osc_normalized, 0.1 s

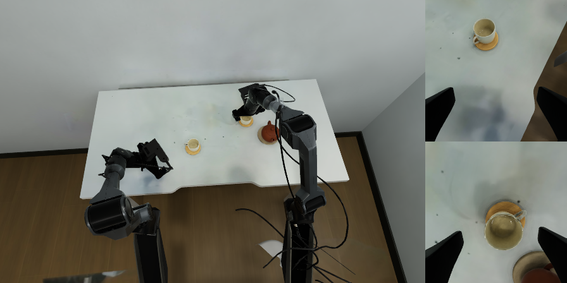R 459 -151 66, 19 8 -98, 33 -95 -1, 99. L 223 235 136, 31 -49 -82, -86 -52 -2, 100. Camera -186 48 1072, 45 -3 -89, -7 -100 -1

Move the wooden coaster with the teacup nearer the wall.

[0.000, 0.000, 0.000, 0.000, 0.000, 0.000, -1.00, 0.000, 0.000, 0.000, 0.000, 0.000, 0.000, -1.00]
